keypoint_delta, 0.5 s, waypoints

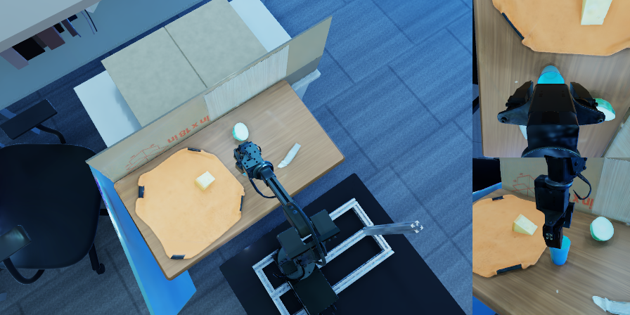R 31 881 216, -1 100 1, -71 -2 71, 55. Camera 960, 0 96 26, 100 0 0

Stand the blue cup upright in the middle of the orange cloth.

R499534500503500497497499503
